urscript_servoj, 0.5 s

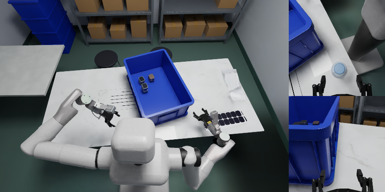R joints -19 13 49 -101 9 13 69, 362 -432 144, 89 36 -26, 38 -93 1, 70. L joints -124 81 118 -119 -47 17 -80, 258 171 262, -20 -59 -78, -95 32 0, 70. Camera -105 -40 1193, 51 2 -86, -1 -100 -2
servoj([-0.3260, 0.2216, 0.8488, -1.7642, 0.1543, 0.2264, 1.1964]) # right
rq_move(0) # right
servoj([-2.1623, 1.4098, 2.0618, -2.0792, -0.8162, 0.2939, -1.3883]) # left
rq_move(0) # left

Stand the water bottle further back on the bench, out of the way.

servoj([-2.0915, 1.3822, 2.1007, -2.1264, -0.8054, 0.2809, -1.2580]) # left
rq_move(36) # left
